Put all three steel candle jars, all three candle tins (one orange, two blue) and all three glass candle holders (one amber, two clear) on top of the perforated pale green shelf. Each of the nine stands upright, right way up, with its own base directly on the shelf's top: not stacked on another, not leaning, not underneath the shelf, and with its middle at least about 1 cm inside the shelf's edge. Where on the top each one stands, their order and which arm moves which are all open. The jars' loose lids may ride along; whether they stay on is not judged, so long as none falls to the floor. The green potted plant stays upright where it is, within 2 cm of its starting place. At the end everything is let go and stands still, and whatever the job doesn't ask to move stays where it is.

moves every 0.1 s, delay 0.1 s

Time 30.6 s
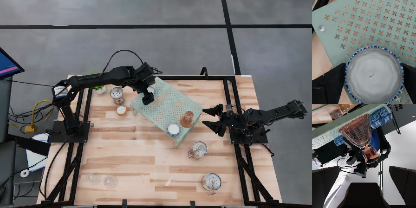C565 R556706334402502521481453414080 L493722373543589518539500408062

L500501499500500500514
L496495498500500500512
L494486498
L486474496
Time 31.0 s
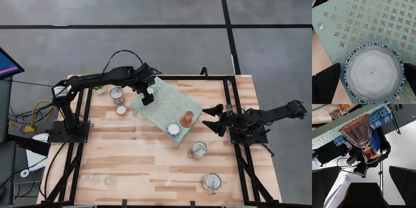C565 R556706334402502521481453414080 L492722372542589518539500408074

L481466493501499499500
L471472494502492496500
L465483496503487493500
L459499498505481490505
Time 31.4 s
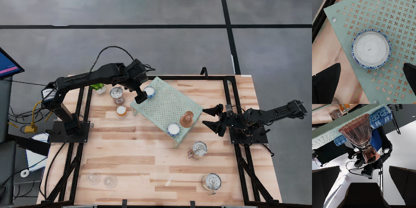C565 R556706334402502521481453414080 L483712370544587522544500410074

L456509500507479489505
L457518502509477489500
L459520503509477489500
L461524503511477489500
